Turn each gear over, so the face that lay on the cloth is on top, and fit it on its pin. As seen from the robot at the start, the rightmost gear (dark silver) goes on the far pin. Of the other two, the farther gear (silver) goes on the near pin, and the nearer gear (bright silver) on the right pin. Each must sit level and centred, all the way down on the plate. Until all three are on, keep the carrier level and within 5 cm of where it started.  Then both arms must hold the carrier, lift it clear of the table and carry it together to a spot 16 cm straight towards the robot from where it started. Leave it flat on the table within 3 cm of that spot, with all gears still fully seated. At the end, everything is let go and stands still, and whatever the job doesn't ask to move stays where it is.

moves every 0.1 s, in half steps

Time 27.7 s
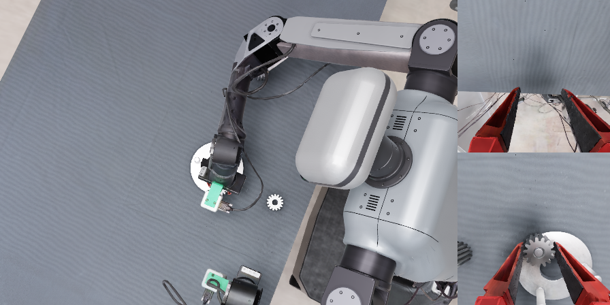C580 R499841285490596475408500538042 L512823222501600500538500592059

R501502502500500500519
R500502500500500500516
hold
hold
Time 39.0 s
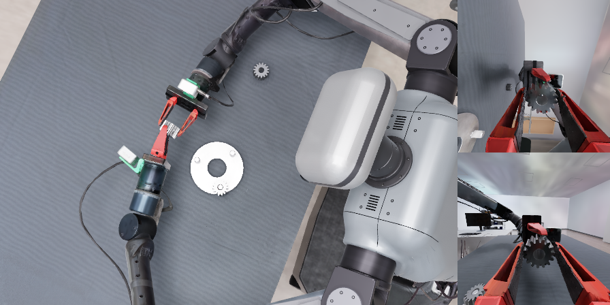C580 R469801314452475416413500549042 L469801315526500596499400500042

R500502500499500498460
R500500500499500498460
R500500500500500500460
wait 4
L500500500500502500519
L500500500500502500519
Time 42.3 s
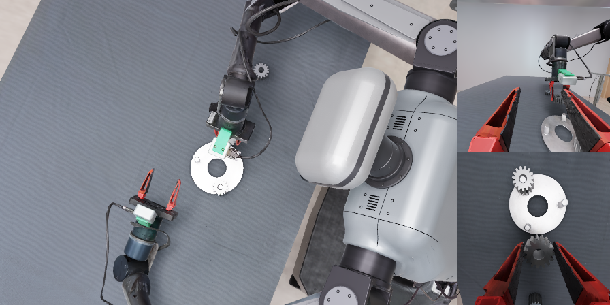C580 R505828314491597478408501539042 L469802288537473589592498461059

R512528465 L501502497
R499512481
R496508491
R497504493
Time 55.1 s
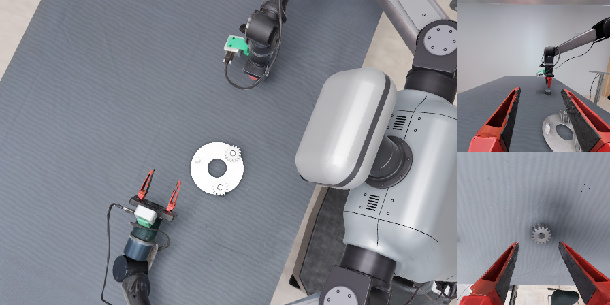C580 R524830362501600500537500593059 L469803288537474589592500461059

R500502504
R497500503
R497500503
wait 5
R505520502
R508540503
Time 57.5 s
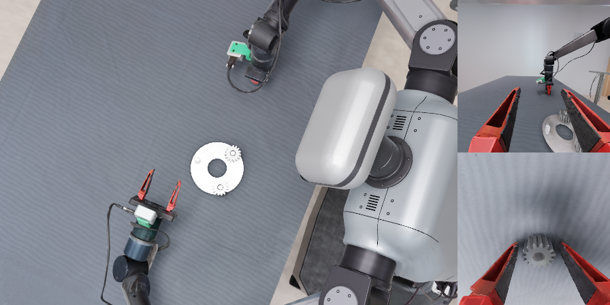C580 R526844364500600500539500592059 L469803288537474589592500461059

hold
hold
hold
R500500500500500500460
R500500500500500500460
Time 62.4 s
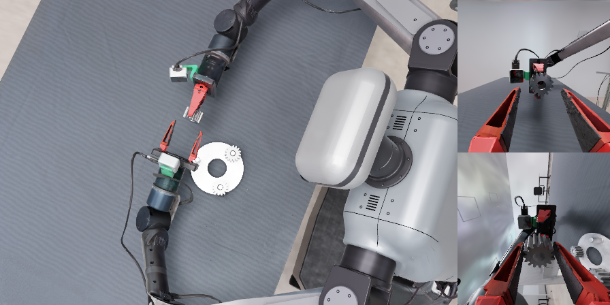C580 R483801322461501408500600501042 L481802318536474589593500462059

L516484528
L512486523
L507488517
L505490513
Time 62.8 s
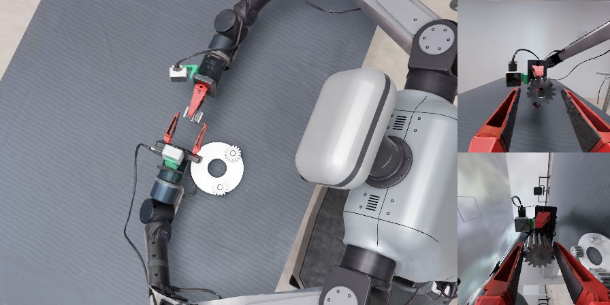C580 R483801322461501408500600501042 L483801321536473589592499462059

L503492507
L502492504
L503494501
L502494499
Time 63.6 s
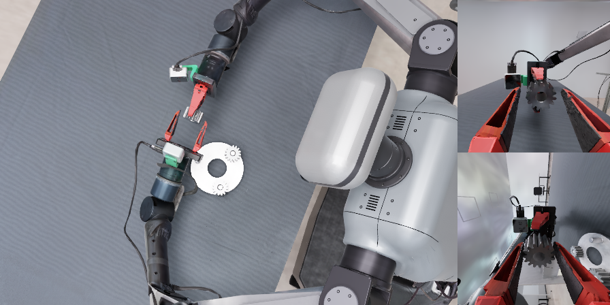C580 R483801322461501408500600501042 L483800322537473589592500462059

L500500500502500499460
L500500500502500499460
L502502499500500500460
L502502499500500500460
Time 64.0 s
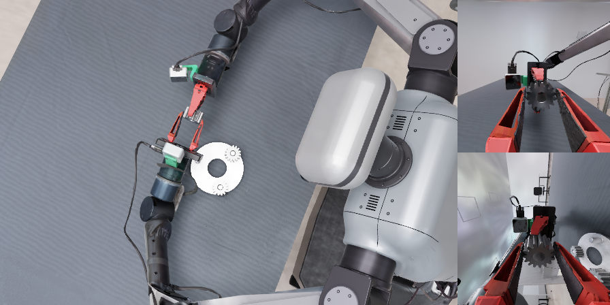C580 R483801322461501408500600501042 L483799322537473589592500462042

L502500499500500500460
L500500500500500500460
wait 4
R500500500500500500519
R500500500500500500519
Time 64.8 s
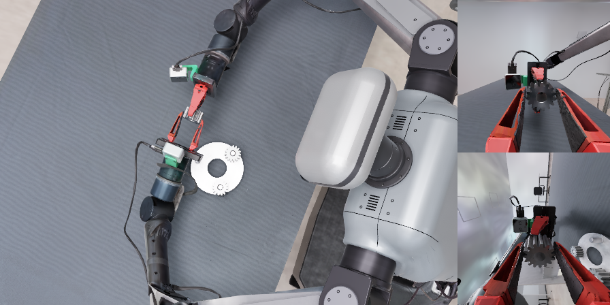C580 R483800322462500408500600500050 L483800322537473589592500462042

R500500500500500500516
R502506499
R502508499
R502506499
R502504499
R515506522504494505500 L492504480493506503490
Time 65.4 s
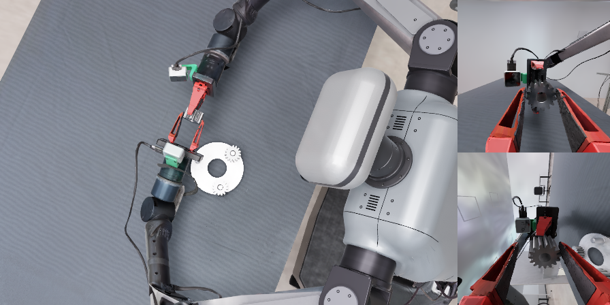C580 R483800322463500407499600500058 L484800322537474589592499461042

R528510542509488511500 L485510459483510507490
R535518544519480525500 L479520455467514514490
R539524536527472534500 L478528457452516520490
R536520520531466539500 L481524469450516525490
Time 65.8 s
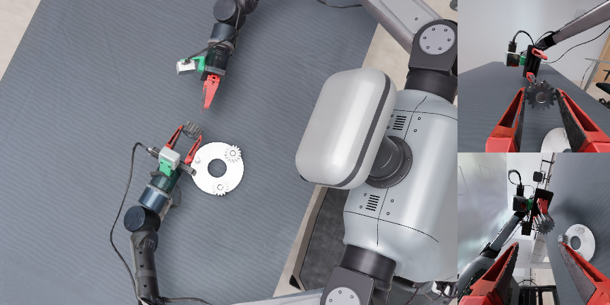C580 R492804328478508403481597512059 L482807314550501587587495451042

R531518513531466539500 L484518476451516527490
R532518509529466540500 L485518480451512527490
R533520506529464540500 L486516482451510529490
R534520508529464540500 L488514481451506529490
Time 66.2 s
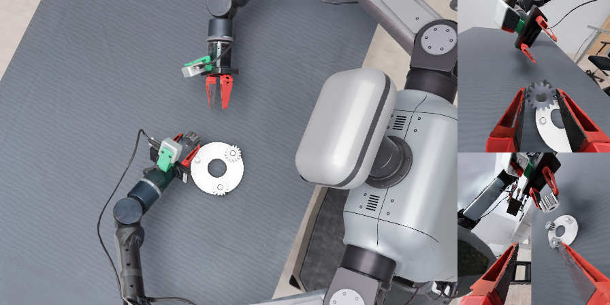C580 R499809330498525403451584523059 L481813309554541574583490445042

R533518506529464540500 L488514481452504531490
R535516505529464538500 L489514483453502532490
R537516506529462538500 L489516485453498532490
R536516509529462540500 L493514488456496535490
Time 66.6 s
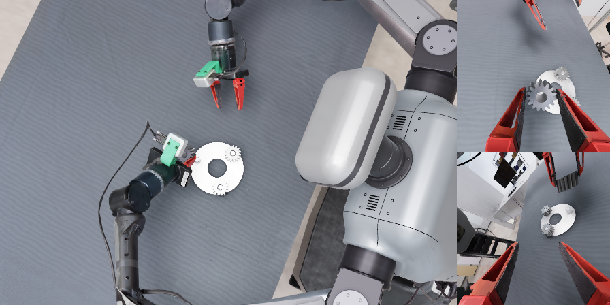C580 R506814331512546412425562522059 L478819303541575552586487451042

R537518511529464540500 L496514491459494536490
R538518513529464540500 L498518490461492536490
R538518513529464540500 L501522491461490538490
R537518511529464540500 L513532505473492529490
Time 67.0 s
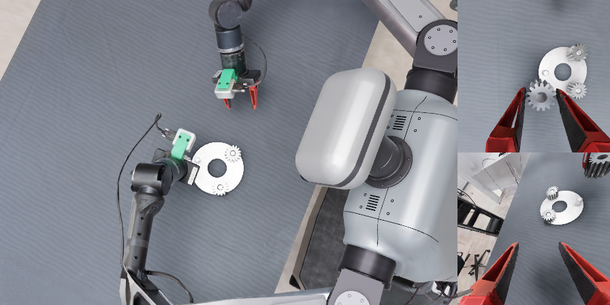C580 R513819333517567428407535511059 L477824298516595528592496461042

R538518513529464540500 L528542521485498517490
R538518513529464540500 L531540522493500505490
R538518513529464538500 L529530518
R532514510524470531500 L516518513
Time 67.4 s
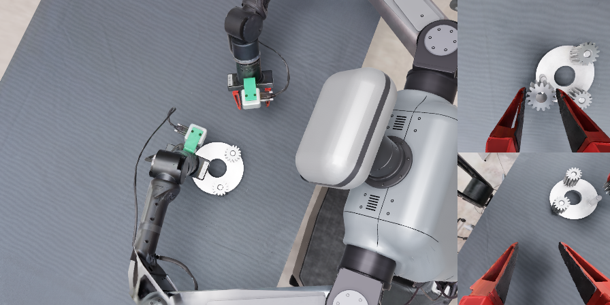C580 R520823335512584447401508491059 L481830301511597522592498461042

R527512508520476527500 L506510510
R516506507512488514500 L503506507
R510502502503496503500 L502502506
L502502506
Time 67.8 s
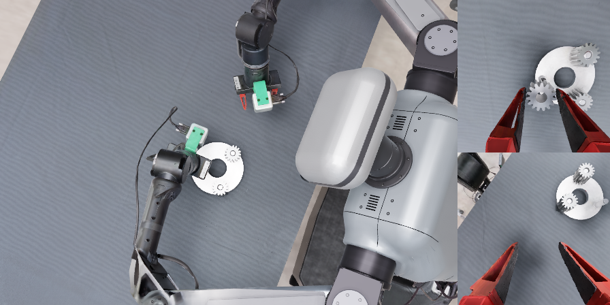C580 R522824336508588453401500483059 L481830301511597522592498461042

L500502506
L502502504
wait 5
L506502504
L515506509
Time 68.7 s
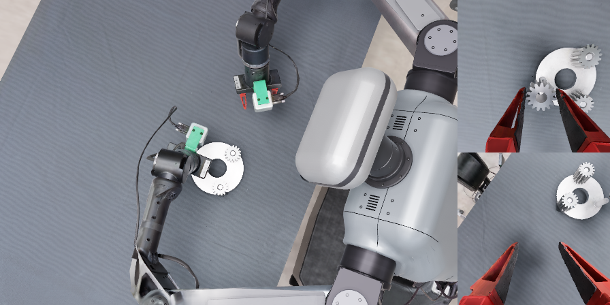C580 R523824336508588454401500483059 L482831302511597523593499462042

L517508510502500499490
L519508509
L513508505
L510510502
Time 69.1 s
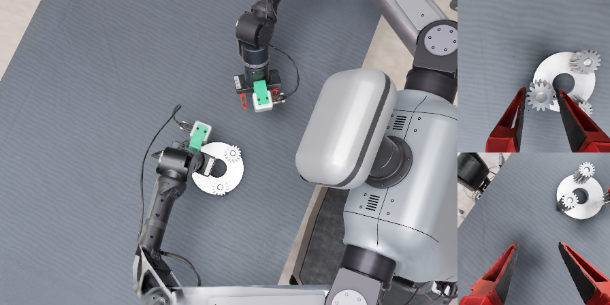C580 R523824336508588454401500483059 L484833303511597524593499462042

L507510501
L505510502
L503510503
L503510503
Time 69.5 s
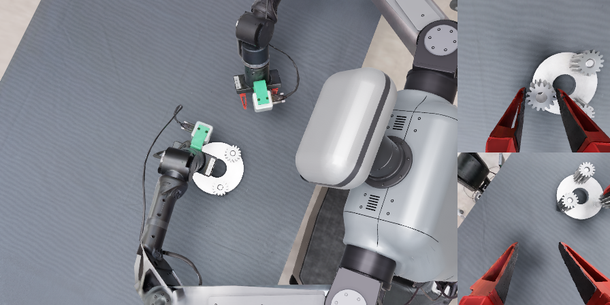C580 R523824336508588454401500483059 L484834303511597524593499462042

L507510501
L507510501
L505510502
L505508502
L505502502
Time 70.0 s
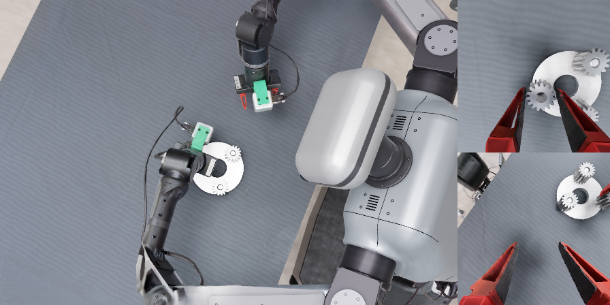C580 R523824336508588454401500483059 L484836303510597524593499463042

L503498503
L503498503
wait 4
L503510501
L500520500
L499526498
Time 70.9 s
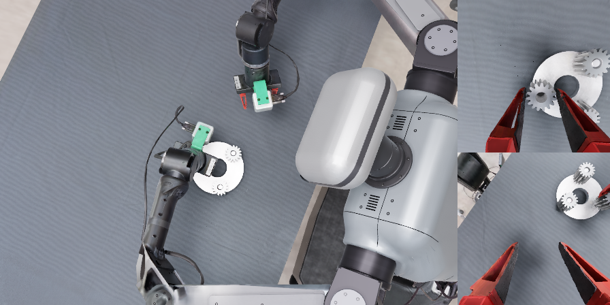C580 R523824336508588454401500483059 L484837304511597524592499462042

L499526498
L498520496
L497514497
L497508497
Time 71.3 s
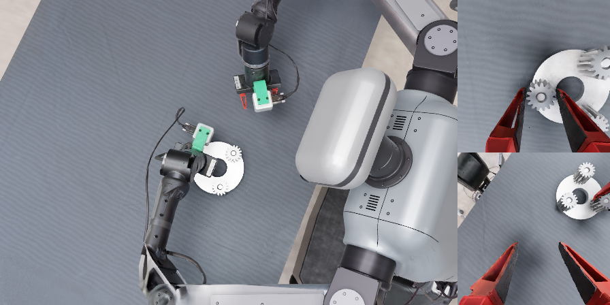C580 R523824336508588454401500483059 L485840304511596524592499462042

L498506496
L497506497
L497506497
L497506497
L497504497
L499504498
L499504498
L499502498
L499502498
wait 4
R495504487 L499502498500500500515
R487508475 L499502498500500500515
R479510455 L499502498500500500513
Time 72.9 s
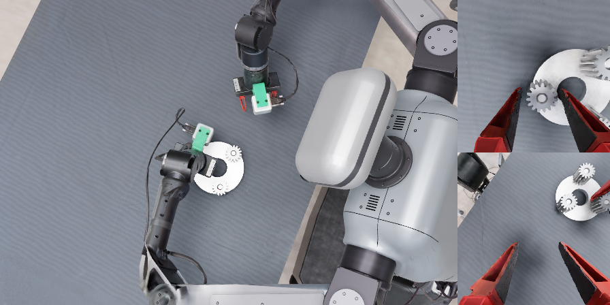C580 R522825334508588454401500484059 L484841304511596524592499462054

R474512442
R473514435 L500470500
R473514433 L500446500
R473514435 L497440493511484500500
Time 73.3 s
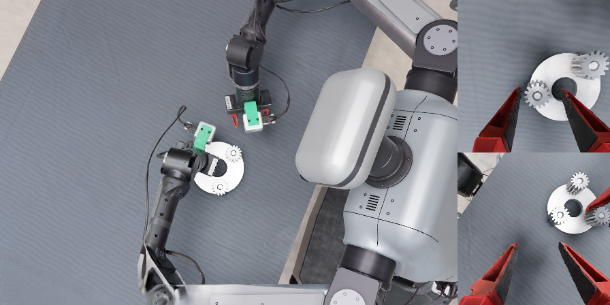C580 R517827323508588454401500484059 L486836304512596526593499463055

R473512433 L492448482520466501500
R473512435 L491472469522458500500
R474512433 L493492462523456497500
R475514435 L499502461523456497500
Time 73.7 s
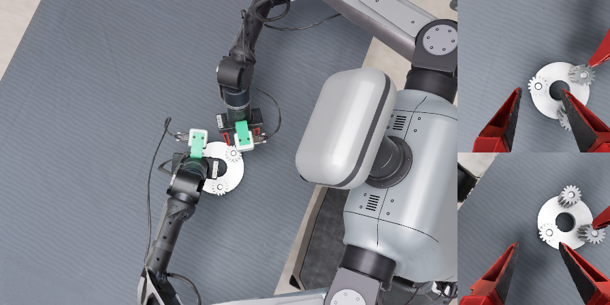C580 R512830312508588454401500484059 L485830301502590543600502492055

R474512433 L503508460523456497500
R477510445 L503508466520464496500
R482508451 L505508470516472496500
R489504472 L502506480507484497500
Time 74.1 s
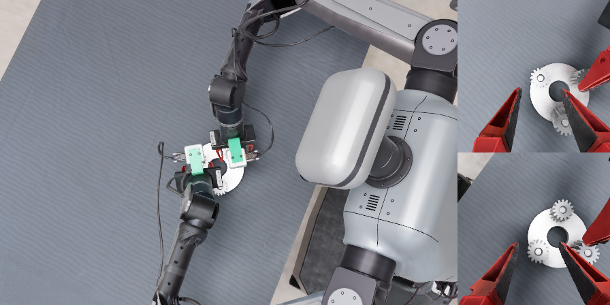C580 R508832304508588453401500483059 L485831297492584554599500516055

R496502484 L504504490
R498500494
hold
hold
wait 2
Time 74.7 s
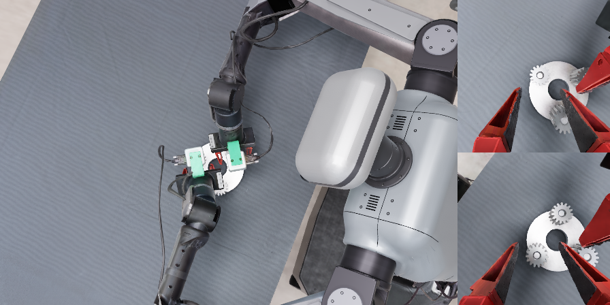C580 R508832302508588453401500483059 L485831296492584554599499517055

hold
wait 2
R500516496 L500514504498502501500
R504532490500504500500 L499530509498504501500
R508540484 L501542513
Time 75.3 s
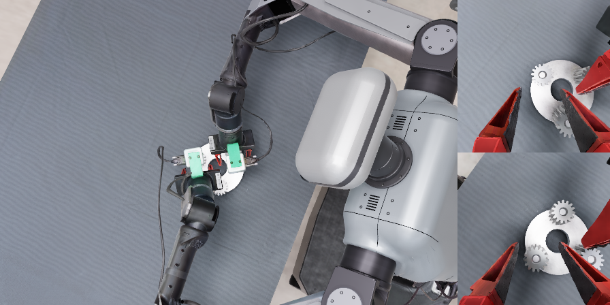C580 R508836302507588454401500484059 L484834296491584553599500516055

R510540483499504498500 L506544515500506500500
R504534488 L507538512
R501532493 L505534507
R501524497 L504528505
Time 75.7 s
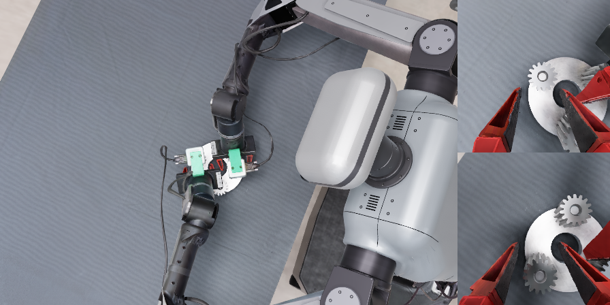C580 R508843300507589454401501486059 L485841297492584554599500514055

R501518497 L503522503
R499512498 L503516503
R499508498 L502512504
R499504498 L502508504
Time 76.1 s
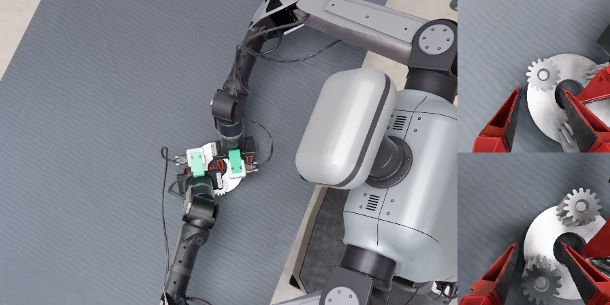C580 R508845300507589454401501486059 L485843297493584554599499515055

L502504504
hold
hold
R499502498498500501460 L501502502500500500460
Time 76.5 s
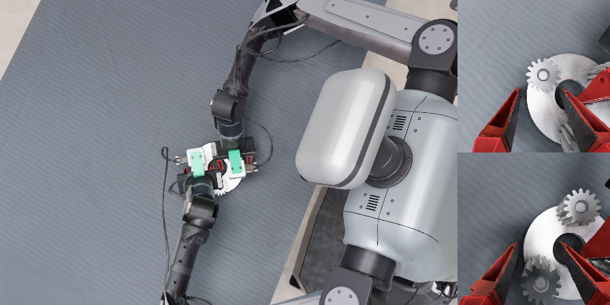C580 R508845300507588454401500486052 L485843298493584554599499514049

R502502499500500500460 L501500502500500500460
R501502502501500502460 L501500502500500500460
R500502500501500502460 L500500500500500500460
R500502500501500502460 L500500500500500500460
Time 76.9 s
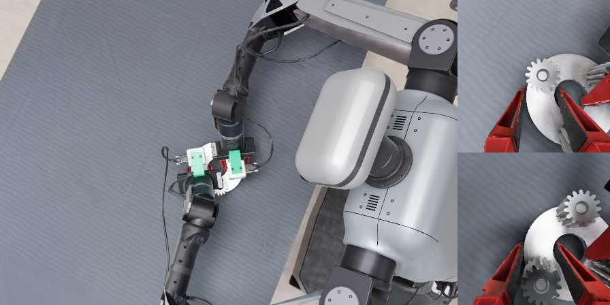C580 R508845300507588454401500486044 L485843298493584554599499514043

R500502500500500500460
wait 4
R500488500 L500486500
R500474500 L500472500
R503452501 L504452500
R502432499 L503432501
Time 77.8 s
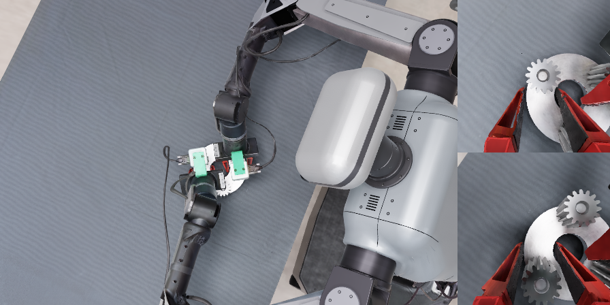C580 R510842299508588454401501486044 L487841297494585552599498515044

R517430493 L520428496505502502490
R535440486 L540436488504502505490
R563462474 L568462476
R577480471 L577480472
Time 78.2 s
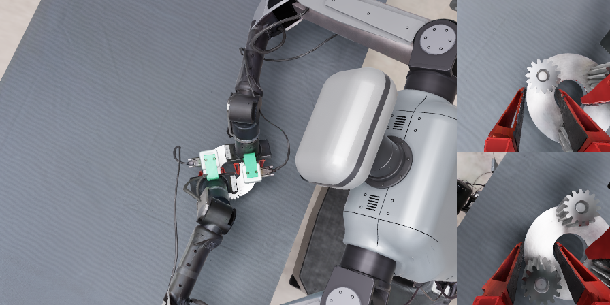C580 R519834295506589454401499486044 L495832293492585552599500515043

R584490468 L587490469
R588490466 L590494465
R586490467 L588492468
R586492467 L588492468
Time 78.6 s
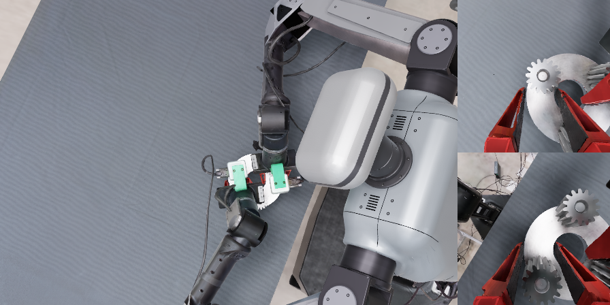C580 R535834289505589454401499487044 L511832287492585552599500515043

R576508469 L579508472
R563522474 L568524476
R540534486 L544536486
R525540492 L527542493
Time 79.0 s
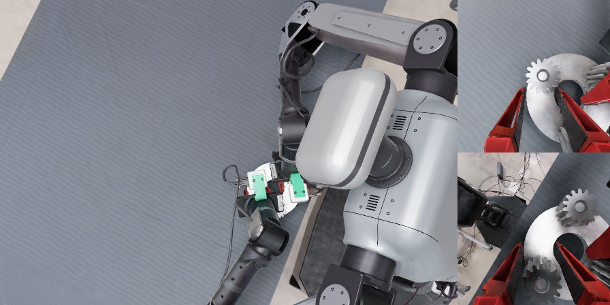C580 R545840285506588454401500487044 L521838283492585552599500515043

R506536500 L508536499
R503528501 L504528500
R500514500 L503514501
R500506500 L501506502
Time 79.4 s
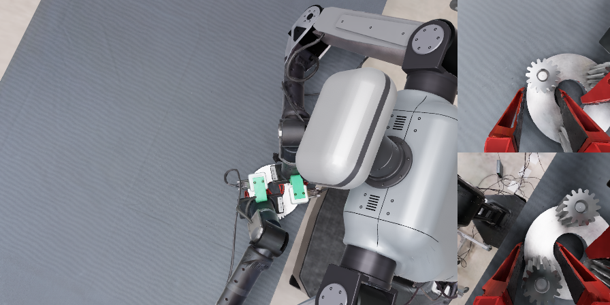C580 R545845285506588454401500487044 L522843282493585553599499515043

R498502501
R498504501 L499502503
hold
hold
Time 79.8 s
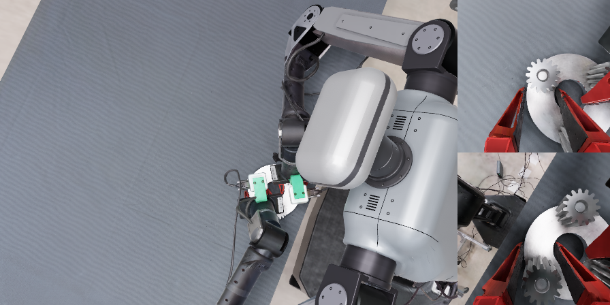C580 R545845285507588454401500487044 L522843282493584553599499515043

hold
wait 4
R498502501500498500514 L499502503503502501514
R498502501500498500513 L499502503503502501513
R498504501500498500511 L499502503501502502512
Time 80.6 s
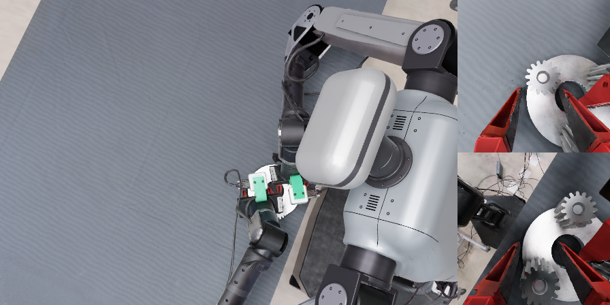C580 R545844284506588453401499486054 L522844283493584554599500514054

R502504504
R502504504
R502504504
R502504504
R501486508 L499482492
R501470513 L499466487
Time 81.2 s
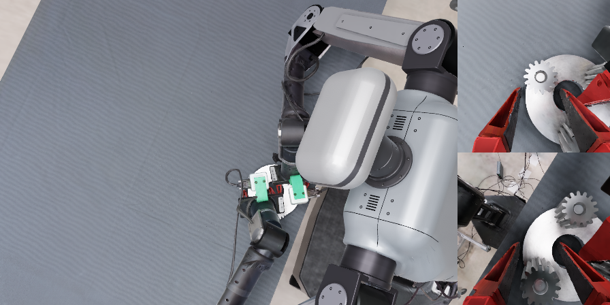C580 R545844284507588453401500486055 L523842283493584554599500513055

R499446520 L501446482
R495428526 L496434476
R499434555 L491436452
R504444578 L484444431
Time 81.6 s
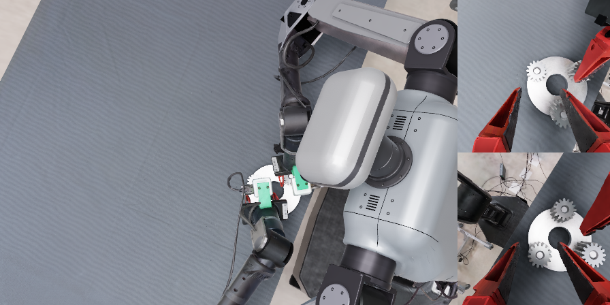C580 R546833290507588453401500485055 L523830277494583555599499512055

R508454598 L476458406
R509458605 L474462396
R508466592 L476472404496494502500
R506472578 L477478419496494502500
